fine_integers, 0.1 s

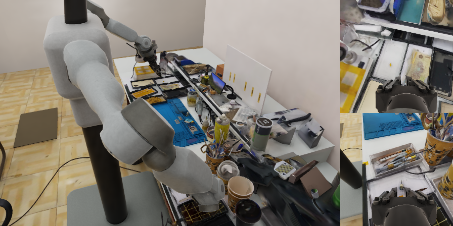R 317 -339 17, 13 60 -79, 97 -22 0, 20. L 459 579 81, 41 12 -91, 28 -96 0, 15. Camera 21 -927 852, 26 78 -57, 95 -32 -1
31678,-33915,1664,-20649,-16409,-7059,2029,45857,57942,8100,-29784,-4265,-6614,1523

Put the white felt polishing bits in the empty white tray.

31929,-33814,4272,-20835,-16311,-7188,2106,45850,57957,8097,-29785,-4264,-6618,1634
